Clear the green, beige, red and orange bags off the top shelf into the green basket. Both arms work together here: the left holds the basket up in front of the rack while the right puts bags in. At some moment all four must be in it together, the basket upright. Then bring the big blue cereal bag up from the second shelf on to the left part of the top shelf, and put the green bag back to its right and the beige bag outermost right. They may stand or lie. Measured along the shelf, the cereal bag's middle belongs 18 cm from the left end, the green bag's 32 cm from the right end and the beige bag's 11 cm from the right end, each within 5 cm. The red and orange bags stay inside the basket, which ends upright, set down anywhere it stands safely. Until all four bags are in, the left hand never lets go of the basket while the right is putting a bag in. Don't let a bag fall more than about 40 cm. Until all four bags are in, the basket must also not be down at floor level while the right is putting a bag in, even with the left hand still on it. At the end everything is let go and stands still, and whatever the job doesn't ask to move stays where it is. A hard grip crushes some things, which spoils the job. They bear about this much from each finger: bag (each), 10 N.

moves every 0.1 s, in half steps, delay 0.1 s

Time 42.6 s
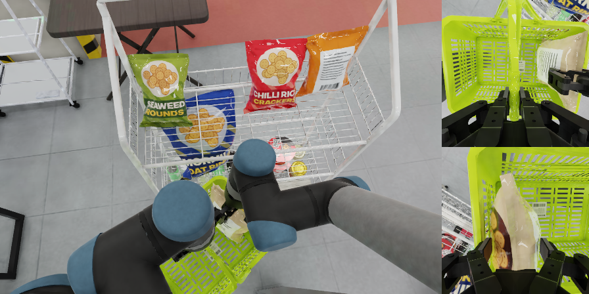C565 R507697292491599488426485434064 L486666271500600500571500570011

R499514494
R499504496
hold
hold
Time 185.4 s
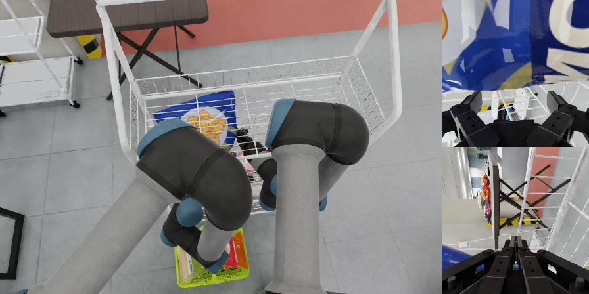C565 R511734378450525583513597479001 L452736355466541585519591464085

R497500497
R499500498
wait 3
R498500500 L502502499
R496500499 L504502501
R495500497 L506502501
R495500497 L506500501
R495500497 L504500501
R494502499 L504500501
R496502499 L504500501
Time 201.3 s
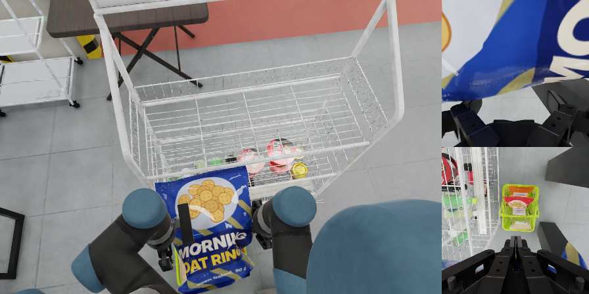C565 R522706283485599501520504402001 L462708271501599486521486403085

R495472503 L512466509
R495484503 L512478509
R498494501 L511490507
L510494509
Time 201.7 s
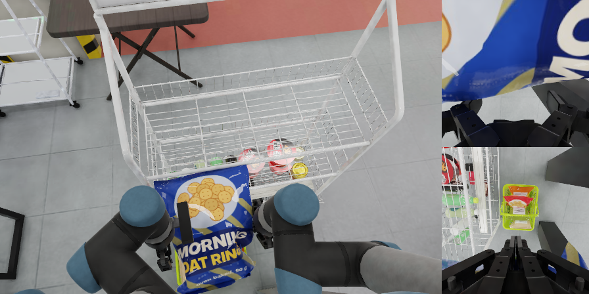C565 R522703283485599501520504402001 L462704271500599486522486403085

L510494509
R496500501 L511494507
R496500501 L511494507
R496498499 L511494507
R496498499 L511494507
L511494507
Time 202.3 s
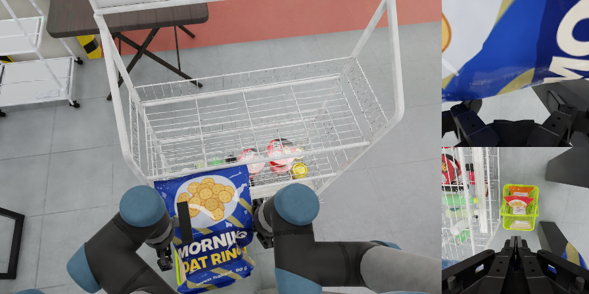C565 R522702283485599502520505402001 L462704271501599486521486403085

L511494507
L511494507
L511494507
L511494507
R497500497 L511494505
R497500495 L510494502
R497500489496498501499 L510494494499500496500
R496498484494498501499 L511494490495500495500
R497496479490498500499 L513492482491498494500
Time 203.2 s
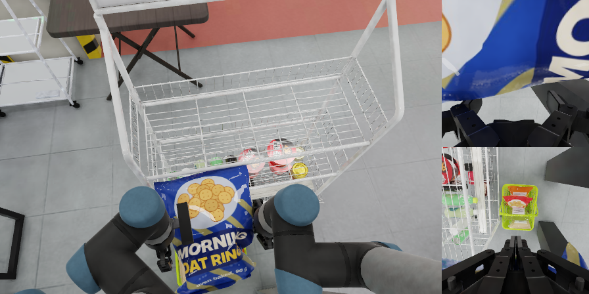C565 R522702282485599500521503402001 L462704270501599485522485403085

R498494477490498500499 L513488481491498494500
R498486481490498500499 L514480485493498494500
R499480485494498501499 L513476489495500495500
R502472492 L515470498
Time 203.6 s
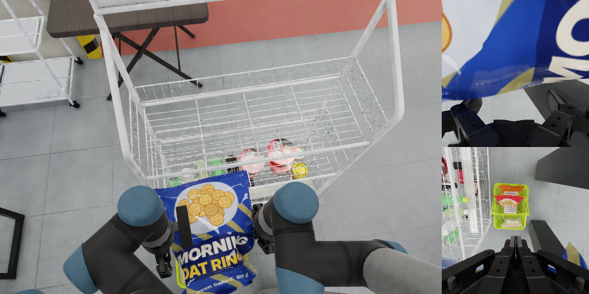C565 R523701278486599494521497402001 L463702266502598479522479405085

R503470497 L518466502503500497500
R502476500 L517470506
R501476502501500502499 L517470508
R503474503503500503499 L517468508505500497500
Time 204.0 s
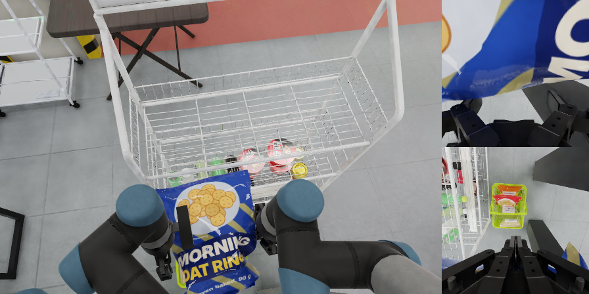C565 R524697277487599493522496402001 L464698264502598479522479405085

R503472505 L516468510505500497500
R503472505504498501499 L516468510507500498500
R503470505 L516466510505500497500
R503472505 L517468508505500497500
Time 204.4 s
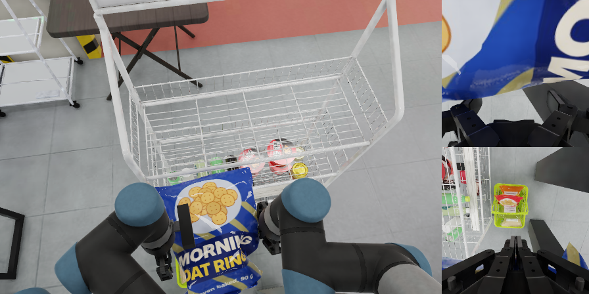C565 R525692277486599495522498402001 L465693265502598480522480405085

R503472505503500503499 L518468511505498497500
R503472505 L518466511507498498500
R503472505 L516468510507500498500
R502474507503498503499 L516468512507500498500
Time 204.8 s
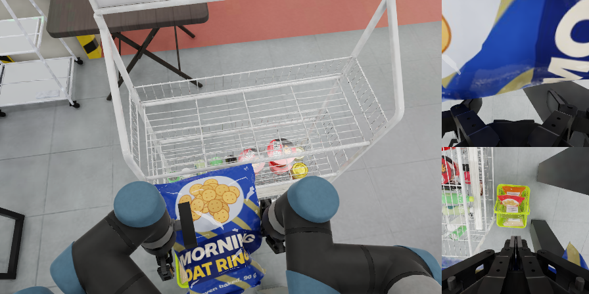C565 R526687278486599497522500403001 L466689265502598482523482404085

R501472511507498504499 L515468516509500498500
R499478512507498504499 L515472516507498498500
R497488505 L512484511505500497500
R497498503 L511492507
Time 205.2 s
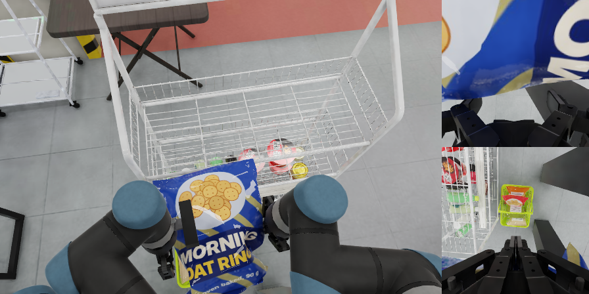C565 R526683279485599500523504403001 L467685266501599485524485404085

R498498501 L511492507
L511494507
R496498501 L509494506
R496498501 L509494506
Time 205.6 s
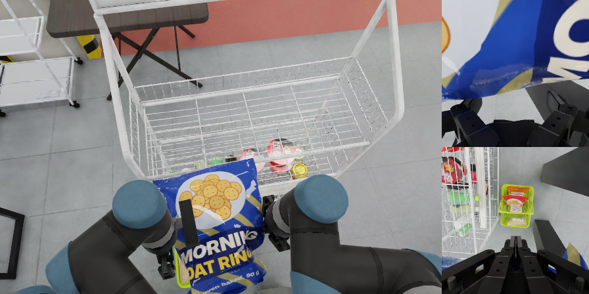C565 R527683280485599500523504403001 L467685266501599485524485404085

R496498501 L509494506
R496498499 L509494506
R496498501 L509494506
R496498501 L509494506
L509494506
R496498499 L509494506
R496498499 L509494506
R496490509504500501499 L509486513507498498500
R495484519508498502499 L509478521511498499500
R496484517507498504499 L510480519511498499500
R496486517507496504499 L509482521511498499500
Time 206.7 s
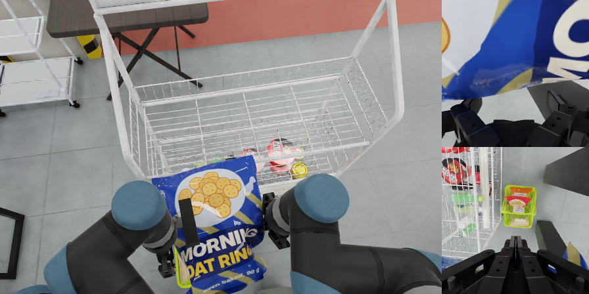C565 R526681282485599503524507403001 L467683268501599488525488404085

R495486521509498504499 L508482525513498499500
R493488521510498502499 L506482524511498499500
R493488521509498504499 L506482524513500499500
R492486523511496505499 L508480527513498499500
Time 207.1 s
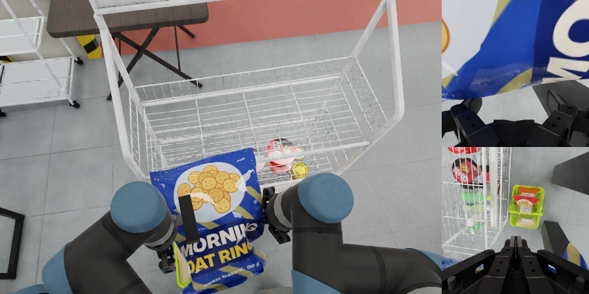C565 R526679285484598508525512404001 L467681271499600493526494404085

R493488519509498504499 L508482525513498499500
R493488521510498502499 L508482525513498499500
R495488521509498504499 L508480527515500499500
R493488519509498504499 L507482522513500499500
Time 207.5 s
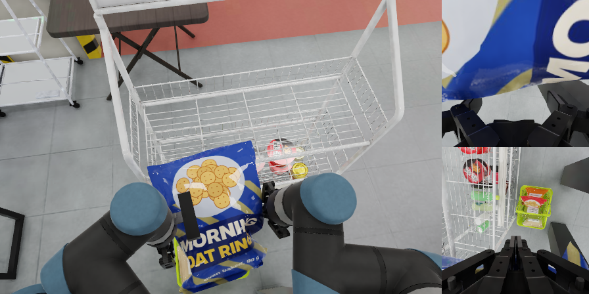C565 R526677289482597514526519405001 L466679274498600500527500404085

R493488519509498504499 L507482522511500497500
R492486523512498503499 L508482525513498499500
R493490519507496504499 L507482522511498499500
R493488519509498504499 L506482524513498499500
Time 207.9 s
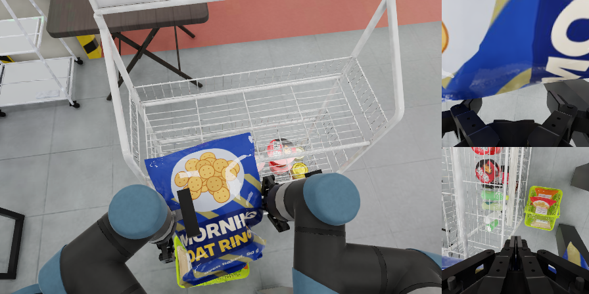C565 R525675293480596521526525407001 L466677277497600506528507404085

R493488521509498504499 L506480526513500499500
R495488519509498504499 L508482525513500499500
R493490519509498504499 L509482523511500499500
R494486523511498505499 L508480527513500499500
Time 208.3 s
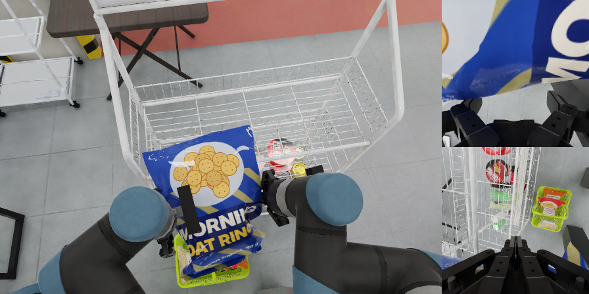C565 R525673297479594526527531409001 L465675281495599512528513405085

R493488519509498504499 L507482522511500499500
R494488517507498504499 L506480524513500499500
R493486521509498504499 L508478527515498499500
R495488519510498502499 L509480523513498499500
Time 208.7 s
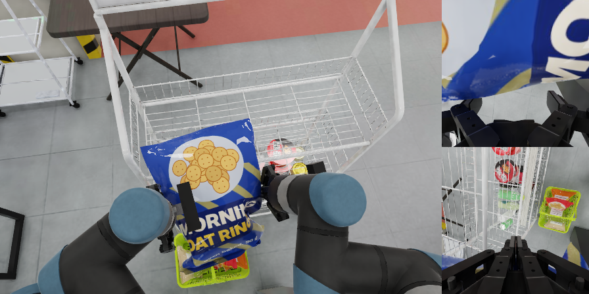C565 R524671300477592531527537411001 L465673284494598518529519406085

R495488521509498504499 L509480523513500499500
R495486521511498505499 L508480525513500499500
R493488519509498504499 L506480524511500499500
R493488519510498502499 L507480522511500499500
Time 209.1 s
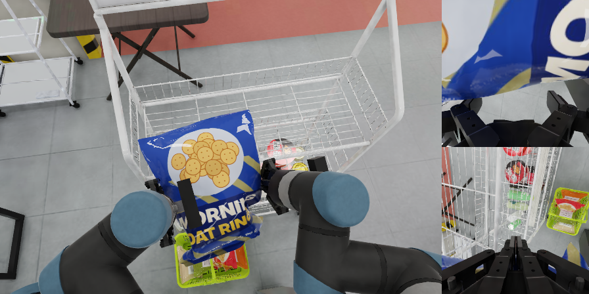C565 R524668304475589537527543414001 L465671288492597525529526408085

R493488521509498504499 L506478526513500499500
R493488519509498504499 L509482523513500499500
R493488519509498504499 L509482523513500499500
R493488521509498504499 L508480525512500501500
